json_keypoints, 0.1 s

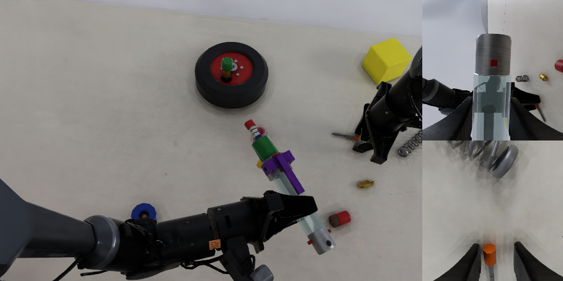R 441 -294 16, 1 19 -98, -99 13 2, 30. L 227 -158 159, 40 -90 -16, 4 19 -98, 30. Camera 10 -61 722, 48 7 -87, 14 -99 0
{"right": {"points": [440.6, -316.8, 134.1, 466.2, -297.1, 15.8, 416.4, -290.8, 16.8]}, "left": {"points": [179.1, -50.0, 178.4, 227.7, -153.4, 134.3, 226.0, -163.1, 183.2]}}

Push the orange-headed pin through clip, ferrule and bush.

{"right": {"points": [442.3, -316.5, 127.2, 470.5, -297.1, 9.4, 419.5, -291.0, 9.4]}, "left": {"points": [179.2, -50.0, 178.5, 227.3, -156.4, 149.0, 226.5, -160.3, 168.6]}}
